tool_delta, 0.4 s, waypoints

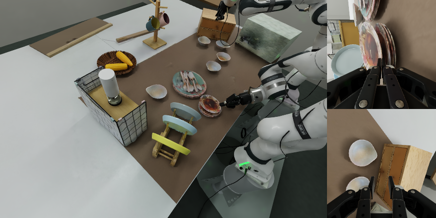R 474 465 1246, -1 83 56, -2 -56 83, 30. L 440 678 548, -91 39 -13, 39 92 3, 4. Camera 723, 9 81 58, 99 -11 0

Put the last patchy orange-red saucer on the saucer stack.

R500500500500500500499 L501497503501503499497
